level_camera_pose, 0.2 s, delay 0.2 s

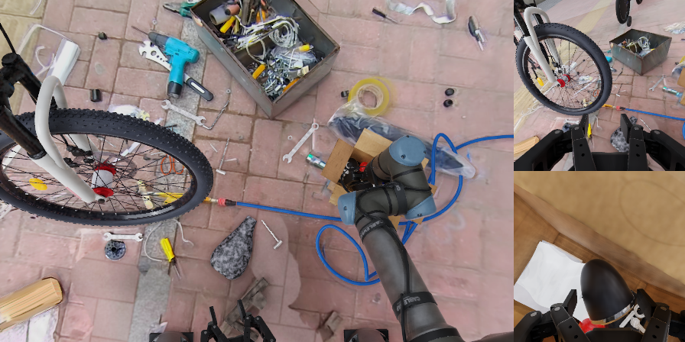R 332 1143 102, -10 97 -20, -99 -11 -5, 87. L -60 736 -179, -31 65 70, 95 28 16, 52. Camera 1199, 0 99 13, 100 0 0
R583786276490597480401489495087 L485684205469565570595528516052

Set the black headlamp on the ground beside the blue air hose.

R583787275490597480401489495084
